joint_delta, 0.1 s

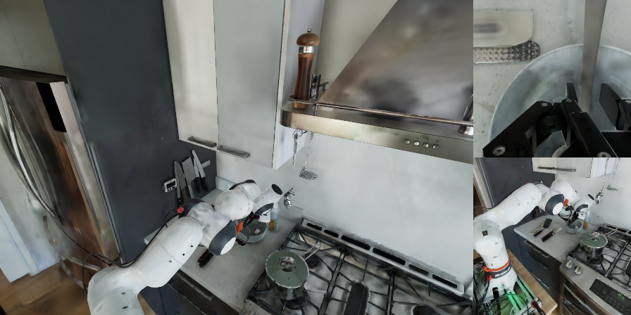R joints -9 60 20 -65 14 118 76, 741 156 55, -10 49 -86, 99 14 -3, 32. Camera -64 -490 988, 67 60 -44, 66 -75 0

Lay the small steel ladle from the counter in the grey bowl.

R495492500497501494499499
